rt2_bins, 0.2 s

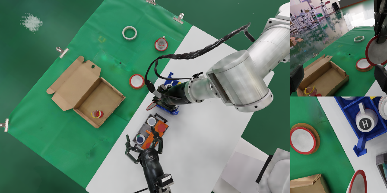R 408 -10 238, 36 25 -90, -86 45 -22, 5. L 398 131 265, 79 -59 -15, -60 -71 -37, 106. Camera 402 84 886, 8 -13 -99, -83 -55 0

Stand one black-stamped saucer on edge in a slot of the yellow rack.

0 122 116 122 117 123 137 255 128 128 128 128 128 128 26
